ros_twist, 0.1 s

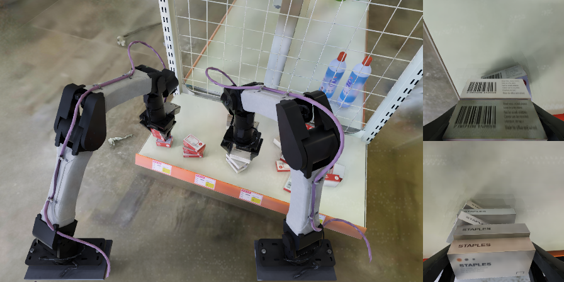R 297 -178 63, -8 -3 -100, -35 -94 6, 67. L 394 100 47, -4 2 -100, -49 -87 0, 52. Camera -196 -80 789, 60 0 -80, 0 -100 0

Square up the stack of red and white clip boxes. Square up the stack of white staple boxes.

right_twist: {linear: {x: 0.019, y: 0.033, z: -0.010}, angular: {x: -0.05, y: -0.14, z: -1.30}}
right_gripper: {position: 0.062}
left_twist: {linear: {x: -0.003, y: -0.021, z: -0.036}, angular: {x: 0.01, y: -0.06, z: 1.18}}
left_gripper: {position: 0.047}
